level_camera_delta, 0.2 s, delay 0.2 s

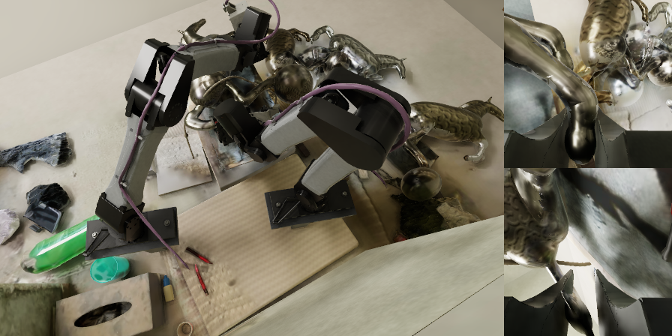R -103 666 417, -36 59 73, 18 81 -56, 21. L 17 667 673, 8 56 82, 91 -37 16, 17. Camera 946, 0 93 38, 100 0 0

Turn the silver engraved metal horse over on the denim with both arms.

R500499500500501500479 L499499502500500499483
